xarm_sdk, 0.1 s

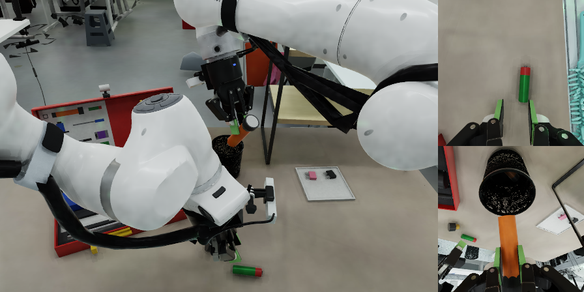R 511 -51 175, -36 -29 -88, 64 -77 -1, 26. L 262 -23 57, -2 -35 -94, -100 6 0, 32. Camera -83 26 582, 79 -4 -61, -2 -100 3
right.set_servo_cartesian([511.0, -50.7, 174.6, -179.5, 27.9, 39.8])
right.set_gripper_position(271)
left.set_servo_cartesian([261.9, -23.2, 57.4, -179.8, -20.4, -93.8])
left.set_gripper_position(329)

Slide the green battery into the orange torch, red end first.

right.set_servo_cartesian([511.6, -53.6, 184.3, -180.1, 27.5, 39.3])
right.set_gripper_position(0)
left.set_servo_cartesian([257.9, -27.9, 57.5, -179.8, -20.1, -94.8])
left.set_gripper_position(335)
